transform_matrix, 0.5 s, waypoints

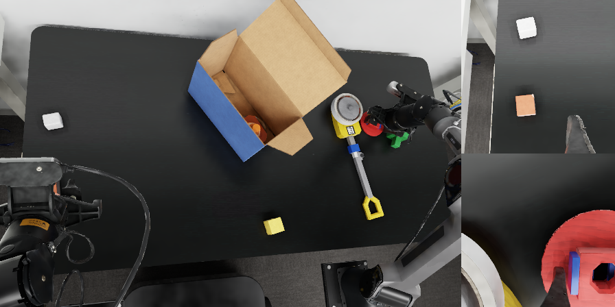R 417 -501 24, 20 -9 -98, -45 -89 -1, 60. L 259 317 269, 57 -3 -82, -6 -100 0, 38. Camera 163 197 850, 22 -27 -94, -12 -96 25
right matrix: 0.870 -0.450 0.200 0.417 -0.441 -0.893 -0.090 -0.501 0.219 -0.010 -0.976 0.024; gripper: 0.060
left matrix: 0.823 -0.059 0.565 0.259 -0.048 -0.998 -0.034 0.317 0.566 0.001 -0.824 0.269; gripper: 0.038

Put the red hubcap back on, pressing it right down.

right matrix: 0.876 -0.435 0.208 0.422 -0.425 -0.900 -0.094 -0.501 0.229 -0.006 -0.974 0.019
left matrix: 0.823 -0.059 0.564 0.258 -0.051 -0.998 -0.031 0.317 0.565 -0.003 -0.825 0.268
